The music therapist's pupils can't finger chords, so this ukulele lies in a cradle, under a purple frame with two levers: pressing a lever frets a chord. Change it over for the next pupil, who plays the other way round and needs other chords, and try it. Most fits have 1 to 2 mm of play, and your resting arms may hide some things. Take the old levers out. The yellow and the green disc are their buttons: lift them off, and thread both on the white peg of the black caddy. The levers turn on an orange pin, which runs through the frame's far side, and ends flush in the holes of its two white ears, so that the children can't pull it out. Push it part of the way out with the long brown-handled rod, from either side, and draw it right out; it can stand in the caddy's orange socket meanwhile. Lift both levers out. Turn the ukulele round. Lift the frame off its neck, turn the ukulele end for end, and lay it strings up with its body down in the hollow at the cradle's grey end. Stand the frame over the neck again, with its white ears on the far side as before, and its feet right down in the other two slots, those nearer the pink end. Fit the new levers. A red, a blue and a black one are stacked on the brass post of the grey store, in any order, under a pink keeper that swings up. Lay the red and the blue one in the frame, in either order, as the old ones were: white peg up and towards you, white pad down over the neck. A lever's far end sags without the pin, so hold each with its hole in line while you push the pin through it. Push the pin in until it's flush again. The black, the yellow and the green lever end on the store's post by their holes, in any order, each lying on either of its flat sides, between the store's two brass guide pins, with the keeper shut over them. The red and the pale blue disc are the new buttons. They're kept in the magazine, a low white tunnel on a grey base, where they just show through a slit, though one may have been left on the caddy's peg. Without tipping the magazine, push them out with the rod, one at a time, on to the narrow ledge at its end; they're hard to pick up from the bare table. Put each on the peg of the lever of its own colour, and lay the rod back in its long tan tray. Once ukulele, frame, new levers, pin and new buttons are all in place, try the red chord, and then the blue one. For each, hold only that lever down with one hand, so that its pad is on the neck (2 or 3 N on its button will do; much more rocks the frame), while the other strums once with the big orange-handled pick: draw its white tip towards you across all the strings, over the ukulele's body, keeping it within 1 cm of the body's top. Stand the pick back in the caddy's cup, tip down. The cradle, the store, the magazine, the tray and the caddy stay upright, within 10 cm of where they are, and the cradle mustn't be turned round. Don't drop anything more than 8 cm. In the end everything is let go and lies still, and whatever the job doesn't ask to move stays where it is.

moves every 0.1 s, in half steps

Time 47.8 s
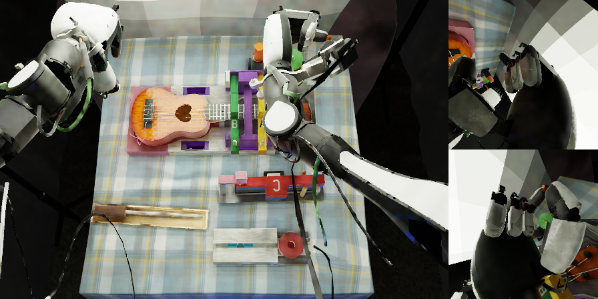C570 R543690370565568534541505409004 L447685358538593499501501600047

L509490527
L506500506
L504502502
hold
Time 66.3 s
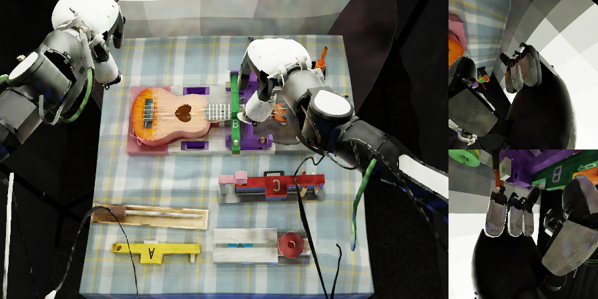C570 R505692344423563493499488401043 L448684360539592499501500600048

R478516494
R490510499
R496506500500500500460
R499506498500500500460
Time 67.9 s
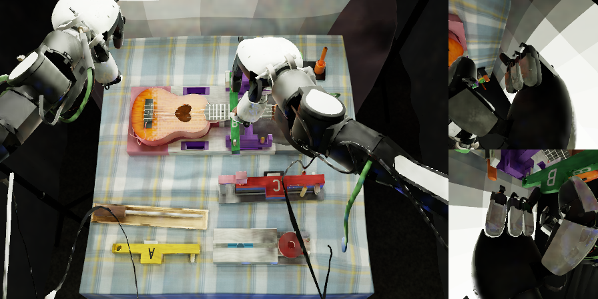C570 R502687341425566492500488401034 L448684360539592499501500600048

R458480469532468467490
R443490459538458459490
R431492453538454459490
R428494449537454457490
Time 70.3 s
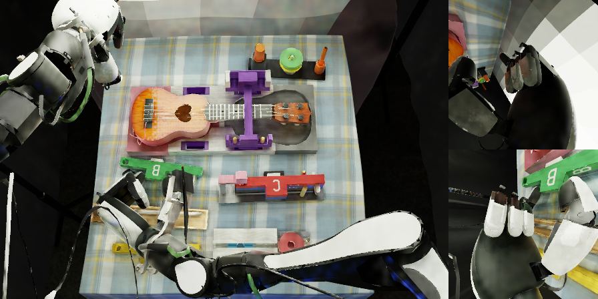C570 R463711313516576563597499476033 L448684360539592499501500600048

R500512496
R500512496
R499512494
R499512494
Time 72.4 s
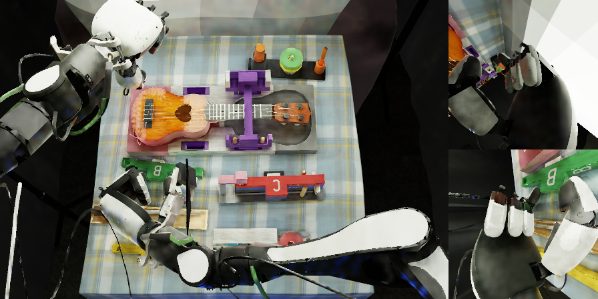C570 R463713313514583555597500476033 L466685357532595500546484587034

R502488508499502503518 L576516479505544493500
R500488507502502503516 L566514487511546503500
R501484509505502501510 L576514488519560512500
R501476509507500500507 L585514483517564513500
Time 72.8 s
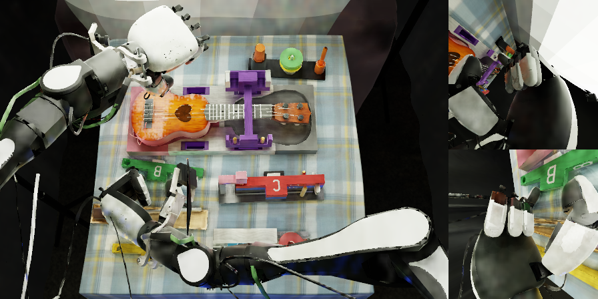C570 R463714312513584553597500476041 L478688355527596499574480565034

R500474507505502501506 L592512479513560514500
R495446496503500501505 L589510482511558515500
R496420489503500501505 L587506486512556516500
R493378495505500504505 L594504487512558521500
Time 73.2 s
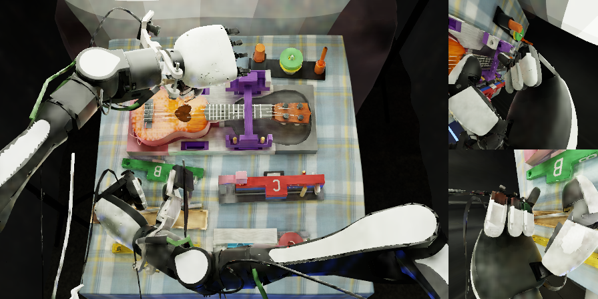C570 R462706309514585551597498477042 L492691351512599498595489529034

R496356505505502504505 L604506480510564524500
R524372514501504509505 L592518483504548519500
R551398516497504515500 L572530488502532511500
R587442521491506517500 L540524493500516504500
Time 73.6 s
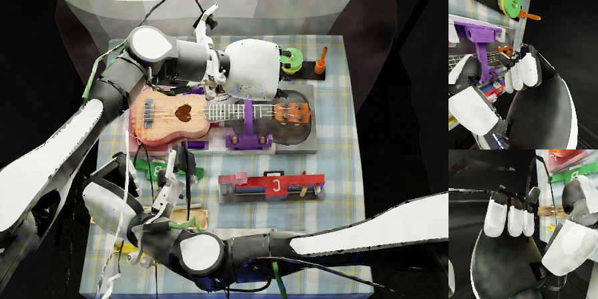C570 R466686309507587548597504478042 L507694348502600500600498500034

R606470523487508517500 L515512498
R616480527488508514500 L500504500
R616480527491508512500
R610482526492510510500
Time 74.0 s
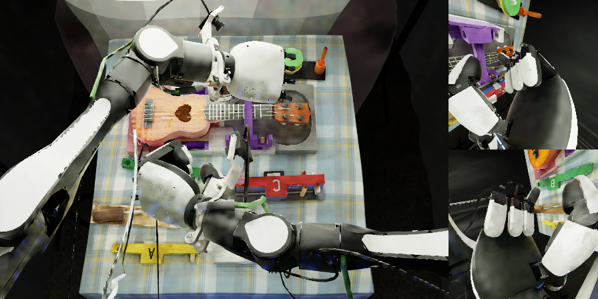C570 R484684311498593536596512474042 L508695348501600500600499499034

R607482525492510507500
R607482525494508501500
R609482524498506497500
R642482525499506494500
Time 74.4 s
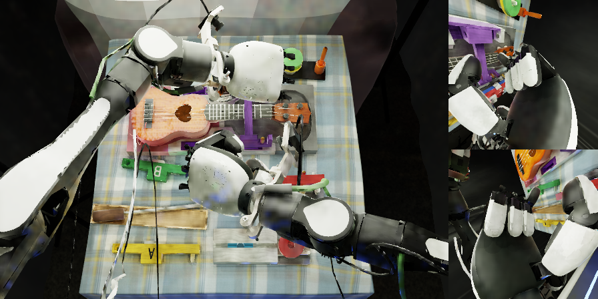C570 R502684313498596529595511472042 L508695349501600500600499499034

R677480529499506491500
R676480531495512491500
R656482529493516492500
R633482529491518496500
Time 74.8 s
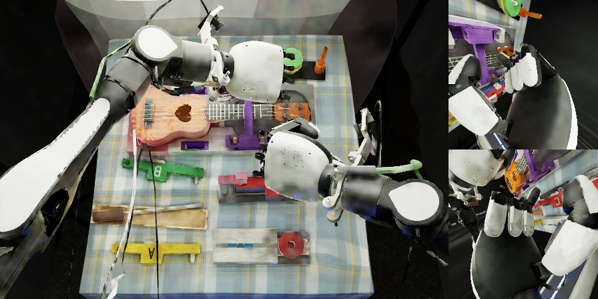C570 R530683315502598521594505466042 L508695349501600500600499499034

R617482522487518501500
R611484523487518501500
R611484523485520502500
R619484525483524503500
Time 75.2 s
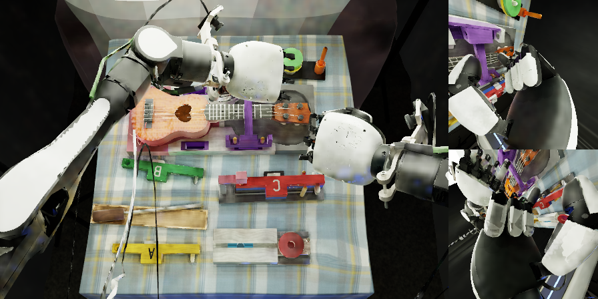C570 R547682316501600506590502457042 L508695349501600500600499499034

R624484525481524504500
R585488522491516501500
R542490517502508499500
R511494507
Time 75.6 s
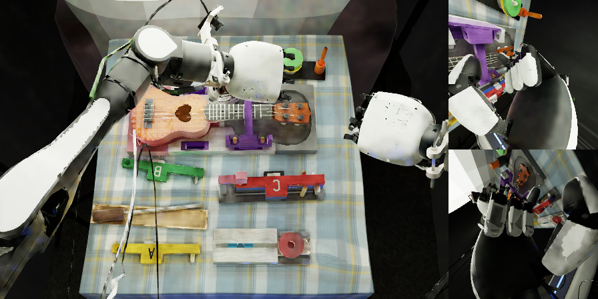C570 R562680319500600499586499448042 L508695349501600500600499499034

R500496504
R501496506
R502494508
R503496505
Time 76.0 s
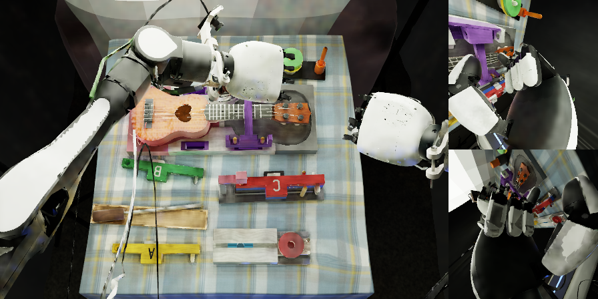C570 R562680319500600499586500449042 L508695349501600500600499499034

R502498503
hold
hold
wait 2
L499516498
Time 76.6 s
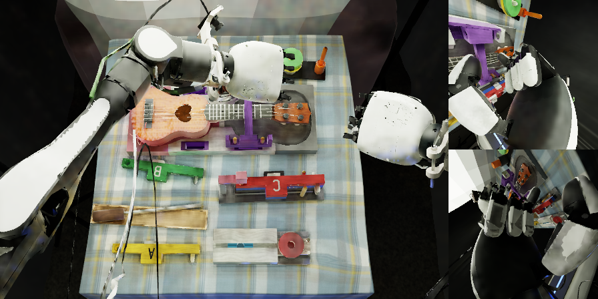C570 R562680320500600500586500449042 L508695349501600500600499499034

L498532497501498502500
L497542495
L501540497
L503524498
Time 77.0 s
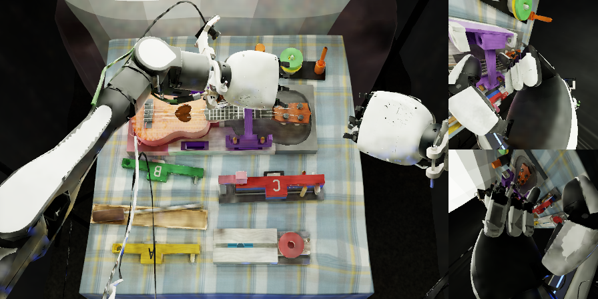C570 R562680320500600500586500449042 L506701348500600501600500500034

L503512498
L505504497499500498468
L503502498499500498468
L502502499500502500481
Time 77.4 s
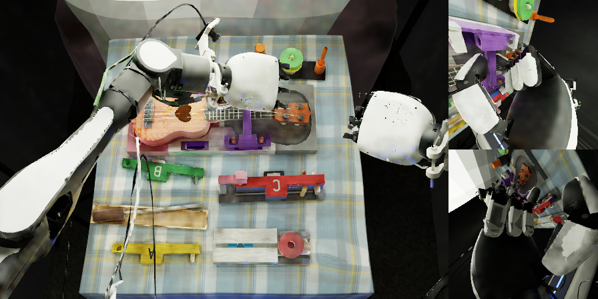C570 R562680320500600500586500449042 L506702348500600500600500501013

L503502501500502500491
L503502501500500500491
L503500501500500500491
hold
L502480499
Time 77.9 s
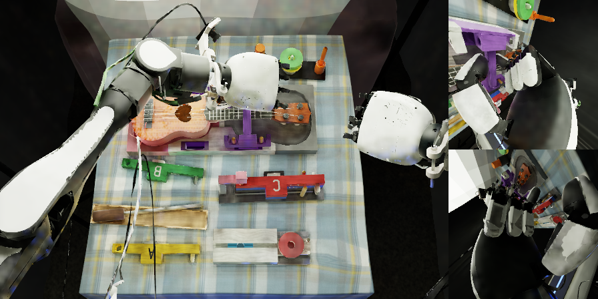C570 R562680320500600500586500449042 L506702348500600500600500500013

L502458499
L500444500
L500434500
L484428509503488489491
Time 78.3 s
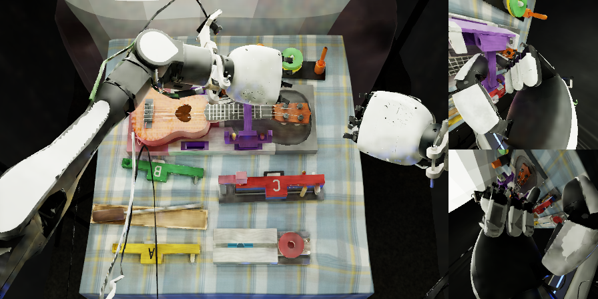C570 R562680320500600500586500449042 L507695348499600500600501501013

L469426518507478484491
L440450533508460482491
L419474543508448479491
L410494544506444483491
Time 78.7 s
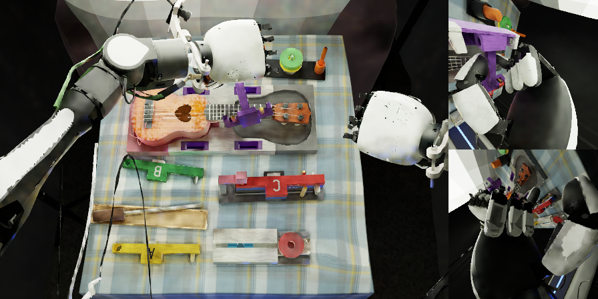C570 R562680320500600500586500449042 L502686353512599506597487522013

L409502535503444489491
L412500535499440491491
L415500536498438492491
L422496537499444498491
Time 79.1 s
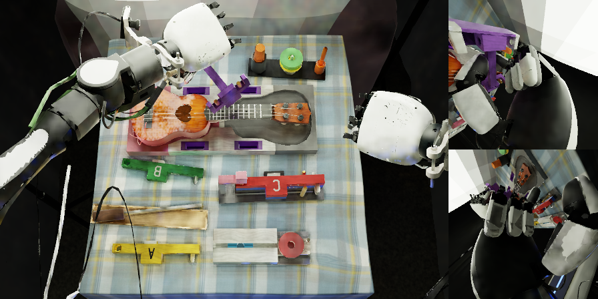C570 R562680320500600500586500449042 L484687361515598512577481561013

L429498533499450505491
L431496533499448510491
L432492538500444512491
L431490540495440507491
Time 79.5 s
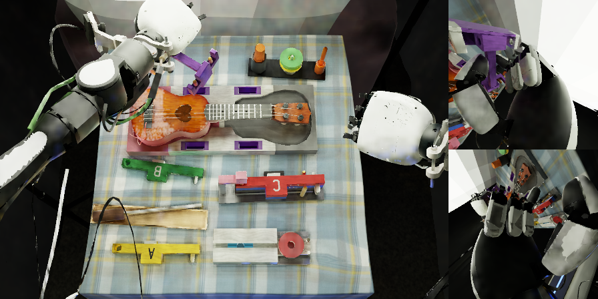C570 R562680320500600500586500449042 L468688368502599513550487586013

L436490542490436503491
L448490538486438499491
L454490536484440496491
L467514531485450495491
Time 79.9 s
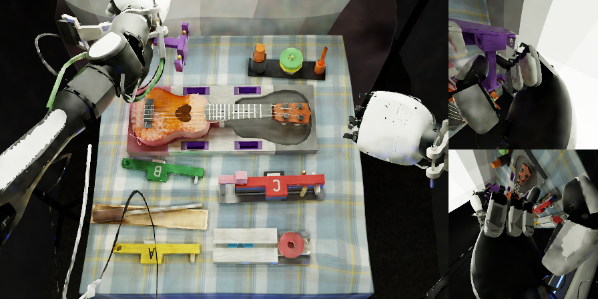C570 R562680320500600500586500449042 L457688373499600502511498599013

L475538529489458497491
L491562517493476500491
L507574508497492499491
L508566502
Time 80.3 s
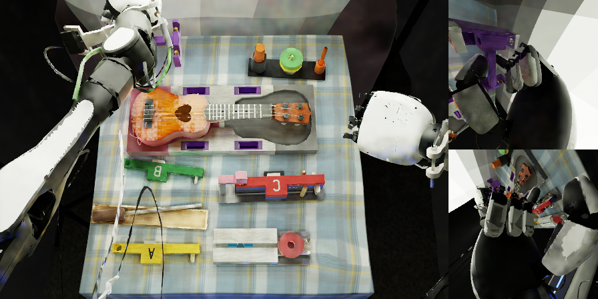C570 R562680320500600500586500449042 L454699376500600498495502600013

L507548500
L502526503
L502512503
L499504503
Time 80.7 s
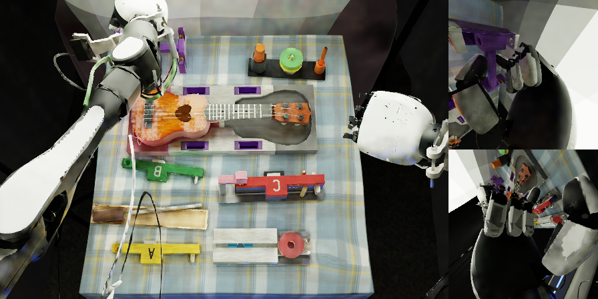C570 R562680320500600500586500449042 L456703377501600499496501600013

L496502500
L496502500
L496502500
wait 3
L499502498500500500532
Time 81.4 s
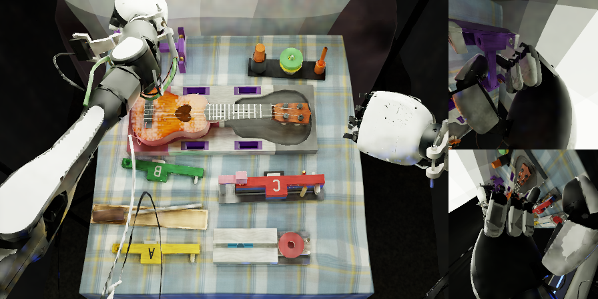C570 R562680320500600500586500449042 L455703377501600499497501600013

L500502500500500500532
L500500500498500501526
L504494502500500500515
L504486502502500499510
